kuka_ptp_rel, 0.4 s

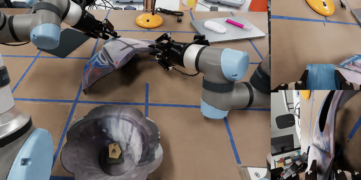R joints 99 -45 134 -246 -57 84, 507 -14 87, 67 66 -34, -33 -15 -93, 22. L joints -81 -119 -121 -7 48 11, 617 158 70, 41 -61 -68, -32 -80 51, 45. Camera -68 11 481, 68 5 -73, 6 -100 -1

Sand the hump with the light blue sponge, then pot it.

R: GRIP(0.3)
L: PTP_REL {A1 -0.01, A2 0.07, A3 -0.05, A4 0.00, A5 0.02, A6 0.00}
L: GRIP(4.5)
